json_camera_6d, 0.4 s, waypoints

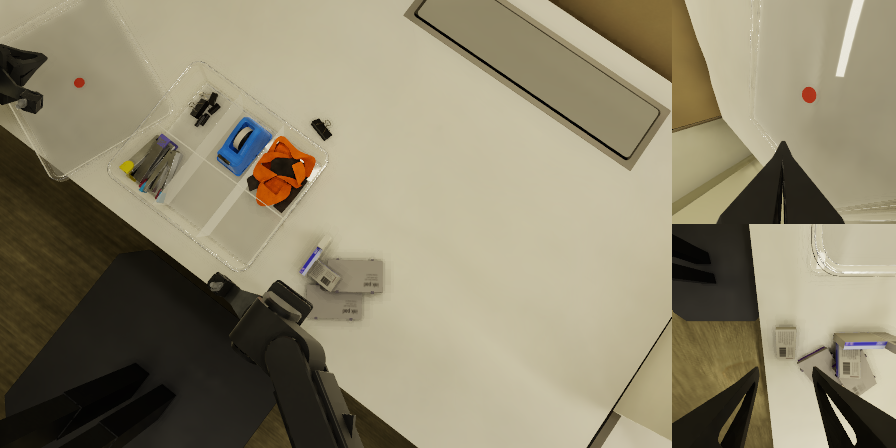R -90 150 751, 0 12 99, 59 -80 9, 59. L -516 -289 820, 42 -47 78, -43 65 63, 0. Camera 832, 0 -12 -99
{"right": {"position": [-0.090, 0.150, 0.751], "rotation": [-0.805, -0.589, 0.071, 0.594, -0.799, 0.094], "gripper": 0.059}, "left": {"position": [-0.516, -0.289, 0.820], "rotation": [0.799, 0.597, -0.065, -0.432, 0.647, 0.628], "gripper": 0.000}}

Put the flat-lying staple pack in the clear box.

{"right": {"position": [-0.095, 0.153, 0.804], "rotation": [-0.810, -0.583, 0.067, 0.587, -0.804, 0.093], "gripper": 0.061}, "left": {"position": [-0.516, -0.288, 0.820], "rotation": [0.800, 0.596, -0.067, -0.430, 0.648, 0.628], "gripper": 0.000}}
